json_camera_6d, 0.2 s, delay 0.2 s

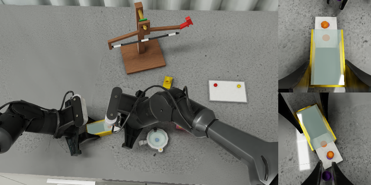R -43 84 711, -49 30 82, 22 -87 45, 10. L -135 106 738, 63 23 74, 24 85 -47, 40. Camera 715, -4 -47 -88
{"right": {"position": [-0.043, 0.084, 0.711], "rotation": [-0.845, -0.399, -0.357, 0.221, -0.867, 0.447], "gripper": 0.010}, "left": {"position": [-0.135, 0.106, 0.738], "rotation": [0.737, -0.474, -0.482, 0.239, 0.849, -0.471], "gripper": 0.040}}

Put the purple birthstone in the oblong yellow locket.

{"right": {"position": [-0.054, 0.084, 0.728], "rotation": [-0.844, -0.401, -0.356, 0.223, -0.866, 0.448], "gripper": 0.000}, "left": {"position": [-0.135, 0.106, 0.738], "rotation": [0.737, -0.474, -0.482, 0.239, 0.850, -0.470], "gripper": 0.000}}
